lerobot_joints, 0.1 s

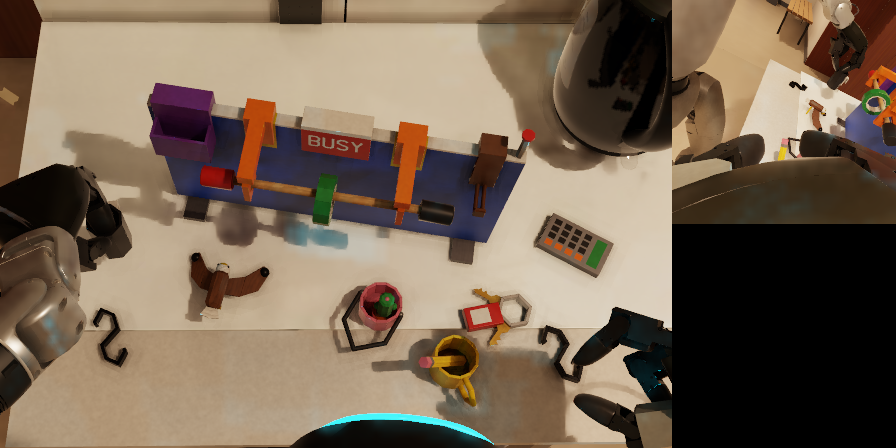R joints 5 -96 49 -6 31 -54 -29, 198 -171 188, -6 95 -32, 88 20 44, 25, tips -30 67 126, -27 99 122, -56 44 54. L joints -27 74 -40 -12 -15 51 6, 309 267 111, 6 -24 -97, 96 27 -1, 2, tips 5 83 126, 1 90 130, 43 41 59. Camera 16 30 871, 40 2 -92, 10 -100 2
{"right_j1.pos": 4.6, "right_j2.pos": -96.0, "right_j3.pos": 48.8, "right_j4.pos": -6.3, "right_j5.pos": 30.6, "right_j6.pos": -53.9, "right_j7.pos": -28.9, "right_grip.pos": 26, "right_thumb_x.pos": -29.9, "right_thumb_y.pos": 67.2, "right_thumb_z.pos": 126.3, "right_index_x.pos": -26.6, "right_index_y.pos": 99.4, "right_index_z.pos": 121.8, "right_middle_x.pos": -56.1, "right_middle_y.pos": 44.3, "right_middle_z.pos": 53.9, "left_j1.pos": -27.0, "left_j2.pos": 74.0, "left_j3.pos": -40.3, "left_j4.pos": -12.3, "left_j5.pos": -15.2, "left_j6.pos": 51.0, "left_j7.pos": 6.3, "left_grip.pos": 2, "left_thumb_x.pos": 5.2, "left_thumb_y.pos": 83.2, "left_thumb_z.pos": 126.1, "left_index_x.pos": 0.6, "left_index_y.pos": 90.2, "left_index_z.pos": 129.6, "left_middle_x.pos": 43.0, "left_middle_y.pos": 40.9, "left_middle_z.pos": 58.7}

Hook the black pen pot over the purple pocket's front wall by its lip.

{"right_j1.pos": 4.6, "right_j2.pos": -96.0, "right_j3.pos": 48.8, "right_j4.pos": -6.3, "right_j5.pos": 30.6, "right_j6.pos": -53.9, "right_j7.pos": -28.9, "right_grip.pos": 33, "right_thumb_x.pos": -29.9, "right_thumb_y.pos": 67.2, "right_thumb_z.pos": 126.2, "right_index_x.pos": -26.5, "right_index_y.pos": 99.3, "right_index_z.pos": 121.8, "right_middle_x.pos": -56.0, "right_middle_y.pos": 44.3, "right_middle_z.pos": 53.8, "left_j1.pos": -36.7, "left_j2.pos": 83.2, "left_j3.pos": -38.8, "left_j4.pos": -17.5, "left_j5.pos": -15.6, "left_j6.pos": 46.8, "left_j7.pos": -8.3, "left_grip.pos": 0, "left_thumb_x.pos": 5.2, "left_thumb_y.pos": 83.1, "left_thumb_z.pos": 126.1, "left_index_x.pos": 0.6, "left_index_y.pos": 90.3, "left_index_z.pos": 129.6, "left_middle_x.pos": 43.0, "left_middle_y.pos": 41.0, "left_middle_z.pos": 58.7}
